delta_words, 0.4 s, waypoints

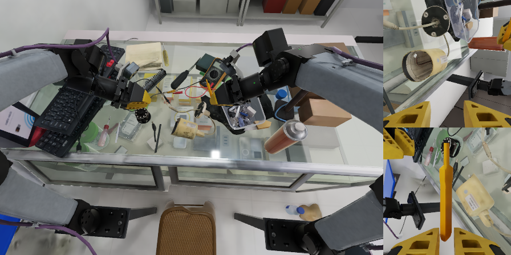R 60 406 272, -84 55 -3, 49 78 38, 8. L -148 419 280, 83 55 -3, 54 -82 -16, 25. Camera 585, -2 91 42, 100 2 0

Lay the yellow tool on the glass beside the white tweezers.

R left 52 up 44 away 2 tipnear 3 cw 9 tipleft 23 close 5 L right 52 up 61 away 15 tipaway 3 cw 2 tipright 23 open 1
